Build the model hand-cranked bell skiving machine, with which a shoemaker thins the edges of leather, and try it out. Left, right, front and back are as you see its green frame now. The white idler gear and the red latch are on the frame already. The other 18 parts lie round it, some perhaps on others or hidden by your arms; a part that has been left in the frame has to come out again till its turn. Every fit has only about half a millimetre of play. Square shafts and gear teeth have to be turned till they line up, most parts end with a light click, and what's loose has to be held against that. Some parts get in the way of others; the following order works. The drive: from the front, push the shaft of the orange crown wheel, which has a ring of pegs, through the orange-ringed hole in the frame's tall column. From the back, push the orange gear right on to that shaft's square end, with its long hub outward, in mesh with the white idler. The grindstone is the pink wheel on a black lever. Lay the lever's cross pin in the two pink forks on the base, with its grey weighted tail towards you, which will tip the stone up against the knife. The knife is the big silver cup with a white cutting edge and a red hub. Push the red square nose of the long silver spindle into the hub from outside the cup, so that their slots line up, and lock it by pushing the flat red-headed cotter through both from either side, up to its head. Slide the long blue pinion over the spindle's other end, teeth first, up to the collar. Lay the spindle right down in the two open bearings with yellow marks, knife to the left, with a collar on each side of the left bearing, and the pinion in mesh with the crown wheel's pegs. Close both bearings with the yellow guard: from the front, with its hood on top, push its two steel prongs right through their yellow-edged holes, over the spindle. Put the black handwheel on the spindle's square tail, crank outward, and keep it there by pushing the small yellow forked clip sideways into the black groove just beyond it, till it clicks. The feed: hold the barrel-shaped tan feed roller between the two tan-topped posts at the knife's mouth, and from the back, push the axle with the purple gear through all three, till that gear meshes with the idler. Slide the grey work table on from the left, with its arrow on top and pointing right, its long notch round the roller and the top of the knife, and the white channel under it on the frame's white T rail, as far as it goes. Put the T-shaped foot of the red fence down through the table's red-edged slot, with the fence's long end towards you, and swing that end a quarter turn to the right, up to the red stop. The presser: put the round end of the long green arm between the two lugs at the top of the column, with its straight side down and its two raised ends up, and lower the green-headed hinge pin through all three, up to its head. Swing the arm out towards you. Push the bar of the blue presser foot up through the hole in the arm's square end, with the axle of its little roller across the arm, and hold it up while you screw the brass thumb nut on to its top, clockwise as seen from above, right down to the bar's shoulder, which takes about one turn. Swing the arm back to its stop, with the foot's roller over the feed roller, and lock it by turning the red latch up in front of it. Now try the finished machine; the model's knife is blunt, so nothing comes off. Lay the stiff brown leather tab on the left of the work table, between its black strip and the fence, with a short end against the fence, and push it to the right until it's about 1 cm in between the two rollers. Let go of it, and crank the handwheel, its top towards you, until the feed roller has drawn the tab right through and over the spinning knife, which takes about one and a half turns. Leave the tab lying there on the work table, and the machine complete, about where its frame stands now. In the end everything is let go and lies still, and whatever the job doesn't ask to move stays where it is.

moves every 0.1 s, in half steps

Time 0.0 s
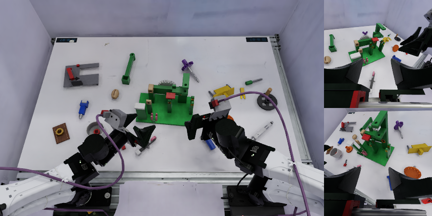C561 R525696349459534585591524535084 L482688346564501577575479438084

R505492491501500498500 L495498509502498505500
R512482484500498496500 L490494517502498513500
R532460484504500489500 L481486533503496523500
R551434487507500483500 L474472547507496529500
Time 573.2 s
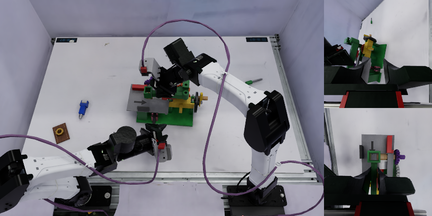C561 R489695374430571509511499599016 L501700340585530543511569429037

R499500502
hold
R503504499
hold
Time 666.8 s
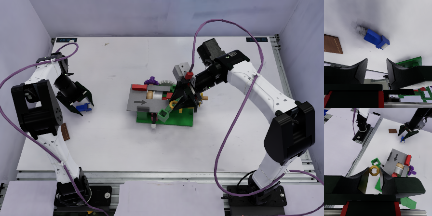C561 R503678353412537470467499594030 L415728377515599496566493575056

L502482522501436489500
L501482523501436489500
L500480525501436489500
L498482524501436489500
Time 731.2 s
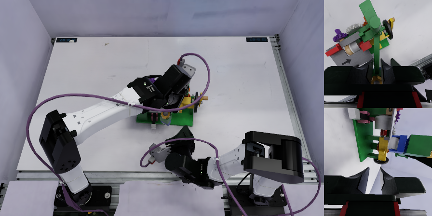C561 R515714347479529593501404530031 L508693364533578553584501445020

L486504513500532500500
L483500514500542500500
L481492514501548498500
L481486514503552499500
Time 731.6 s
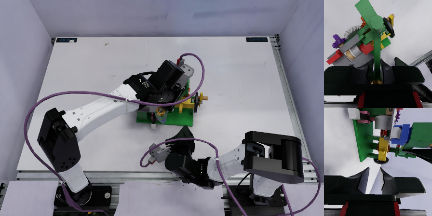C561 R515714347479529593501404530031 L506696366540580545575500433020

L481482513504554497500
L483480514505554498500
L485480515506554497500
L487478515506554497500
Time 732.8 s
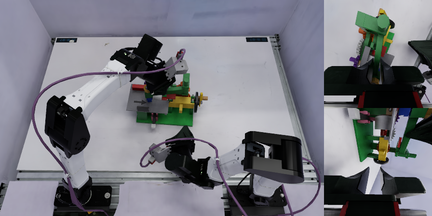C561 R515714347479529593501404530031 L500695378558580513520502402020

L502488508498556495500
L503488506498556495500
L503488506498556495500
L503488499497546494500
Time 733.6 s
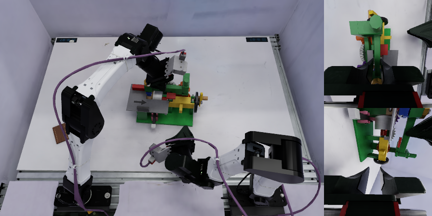C561 R515714347479529593501404530031 L500695380559581493488500401020

L500486500499506493500
L500488500499504493500
L502488501501502494500
L502490501
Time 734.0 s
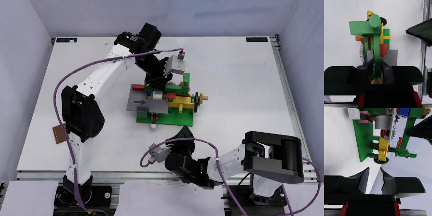C561 R515714347479529593501404530031 L500694380560579491486499401020

L502490501502500497514
L503490502501500498514
L503492499501500498511
L505494496
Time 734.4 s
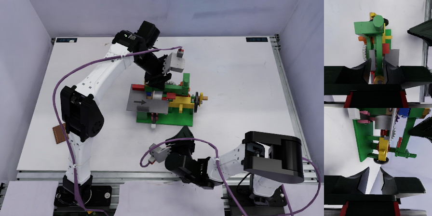C561 R515714347479529593501404530031 L500693382562578493486502401033

L504504489
L504504489
L499488490
L491472492
L483454493
L482448492
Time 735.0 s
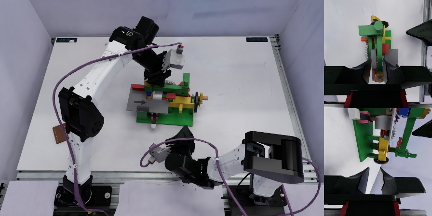C561 R515714347479529593501404530031 L500686382563578495486505401033

L483474490491500504500
L483504490487500507500
L486524488486500508500
L490526490487500507500
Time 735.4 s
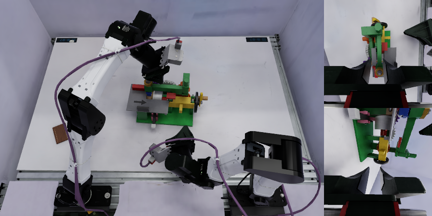C561 R515714347479529593501404530031 L499682381563578494486504401033

L492520493491500504500
L493518496493500505500
L495516497494500503500
L497514498
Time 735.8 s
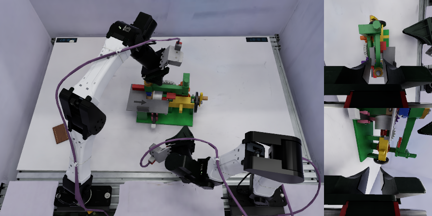C561 R515714347479529593501404530031 L498684381561579492486501401033

L497506501
hold
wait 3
R491486509502502501500 L502488513506500497500
R481474517503502499500 L503478527513500493500
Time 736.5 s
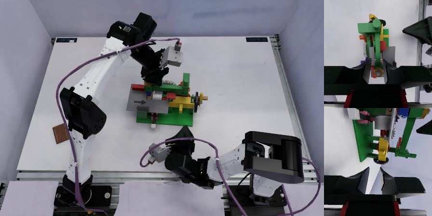C561 R514713347479528594502404529031 L498684381561579492486501401033

R466454532506504497500 L494468547518494492500
R460442542508506493500 L484460565522488489500
R459440544510506487500 L479460571522484489500
R462450552510508483500 L463468573520478493500
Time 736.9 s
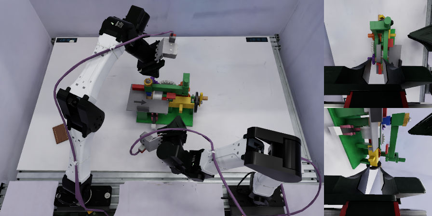C561 R507703353481523595509404525031 L494679388565576501491509401033

R464460560510508478500 L450476573517472494500
R468470560509510475500 L443482564514468496500
R477480554508508477500 L428486558510462499507
R480486544508508482500 L418478548512458500507
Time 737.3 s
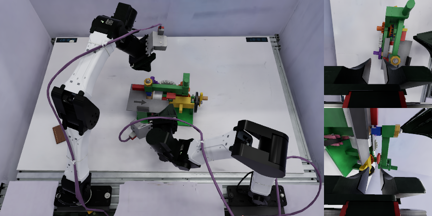C561 R501699363487521597504402521031 L486682397565576509504509400037

R486492533507506483500 L423464539515460502505
R491494520506504490500 L417462534515458502505
R497492510504502493500 L414464534515454502505
R501490503505502496500 L420478528511458504500
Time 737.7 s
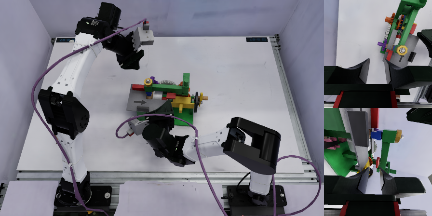C561 R500699366490520597500402520031 L474681400562576521521510403044

R501492503 L414484527511454504506
R502492501 L410486525511454504505
R502492501 L419486518510458503500
R502494501 L412484517511454504506
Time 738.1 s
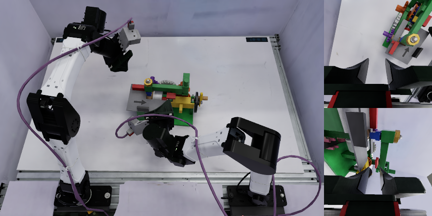C561 R499698366489519598499402519031 L462683402557577530537508408049

R502496501 L411486516512452502506
L421490511511456504500
L415490508511454504505
L411490507514454503505
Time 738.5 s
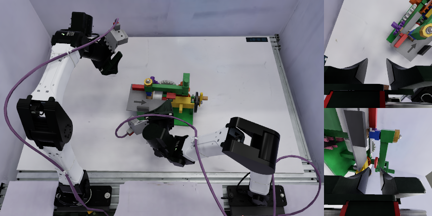C561 R500698366491518598498402518031 L451686401550577539553507416057

L420494503511458504500
L413496499511454504506
L413496499512452502505
L424498496511456504500
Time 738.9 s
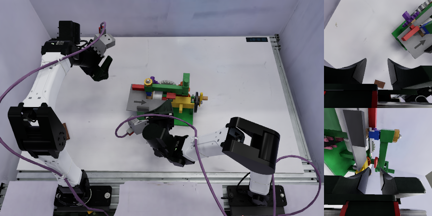C561 R500698366491518598499402518031 L439690398543578546567506426063

L418500491511454504505
L418500491514452503505
L425504490512456502500
L419504485514452503506
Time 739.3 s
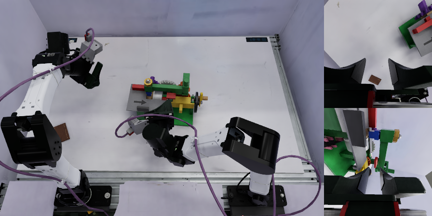C561 R500698366491518598499402518031 L429694393535578552579505439068

L419506485514452503506
L428506485513456505500
L426508481513454505505
L424510480513452505505
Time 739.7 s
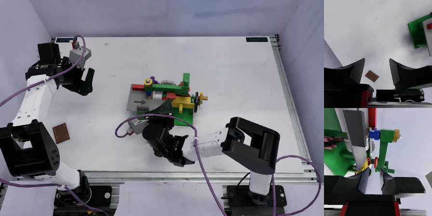C561 R500698366491518598499402518031 L420698388526578557589504454075

L432512478513456505500
L428514473513452505505
L429514472516452504505
L434512474513454505500
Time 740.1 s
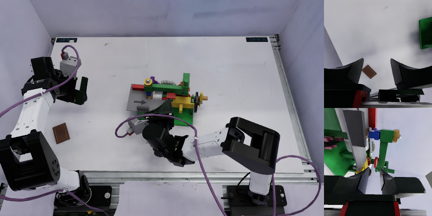C561 R500698366491518598499402518031 L412704380516578561596503471081

L431516468513452505500
L433518469515450506500
L437518469513454505500
L437522465513452505500
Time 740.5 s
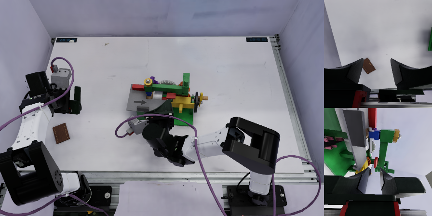C561 R500698366491518598499402518031 L405710373506578563599501489081

L437520465515452506500
L442520468515454506500
L443524459515452506500
L442522461517452507500
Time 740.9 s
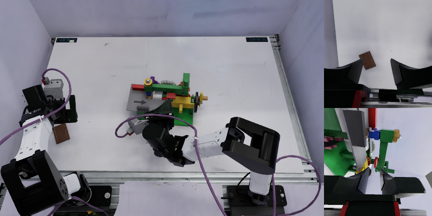C561 R500698366491518598499402518031 L400716365496577564600500507081

L445522462517454507500
L451520465514456508500
L454514476516460509500
L457512478514464508500
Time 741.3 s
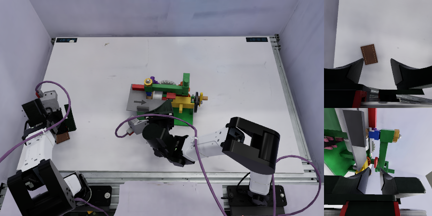C561 R500698366491518598499402518031 L396722357487576564598498522081

L460508482513466510500
L461502487513470510500
L466498495510476510500
L466496495510478510500
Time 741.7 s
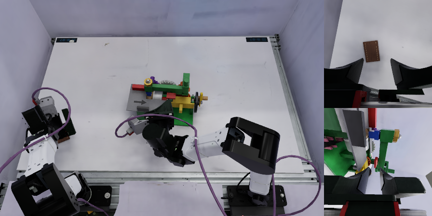C561 R500698366491518598499402518031 L394724354482575564595498530081

L469498494510478510500
L471500491509478509500
L471500491509478509500
L470498492509478509500
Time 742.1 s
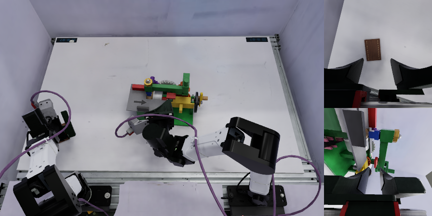C561 R500698366491518598499402518031 L393726352479574563594497534081

L472496496509480509500
L473494499509484509500
L473490503509486509500
L475490504508486511500
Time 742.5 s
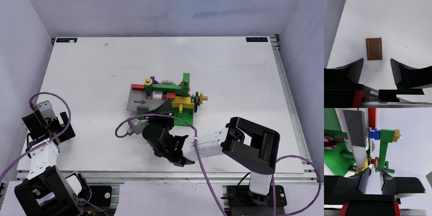C561 R500698366491518598499402518031 L392726351478574563593497536081

L477490503508488511500
L479490504507488508500
L482490504507490508500
L485492506505492507500
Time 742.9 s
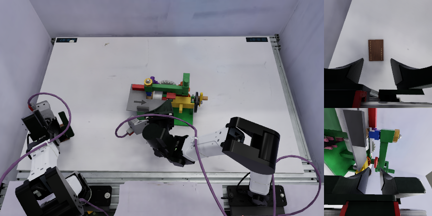C561 R500698366491518598499402518031 L391726352473572564592498540081

L492496502503496504500
hold
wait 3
R497500510
R494500519
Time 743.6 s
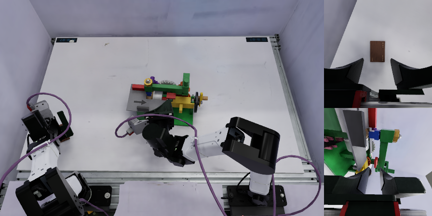C561 R499698366491518598499402518031 L389725352471571565591499541081

R494500519
R496502519
R500502512
R501502507
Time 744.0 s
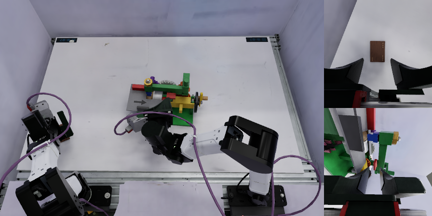C561 R499698368491518598500402518031 L389725352471571565591499541081

R502502505
R502502505
R504502514
R507502520
R508500530
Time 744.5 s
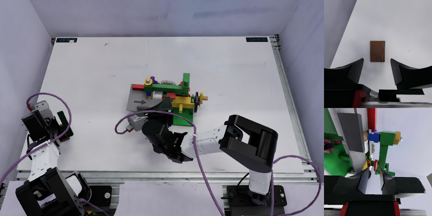C561 R500698370491519598499402519031 L390725352471571565591499541081

R509498537
R505494535501500507500
R503490531500500516500
R498484520499504530500
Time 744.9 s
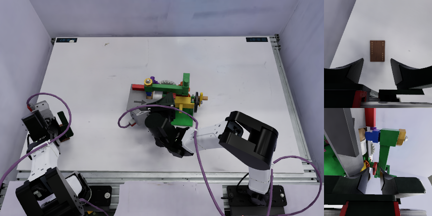C561 R502699375492520598500402520031 L390725351471571564591499541081

R497482510497508542500
R498482503495512550500
R502480501495516554500
R508476502494518556500
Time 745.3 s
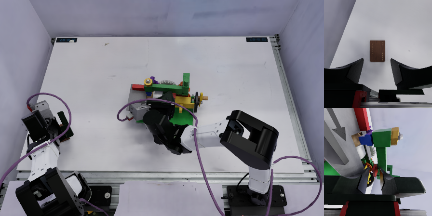C561 R500699376493521597519404522031 L390725351471571564591499541081

R512472502495518557500
R518470501495520557500
R520468502497522558500
R521468500497522558500
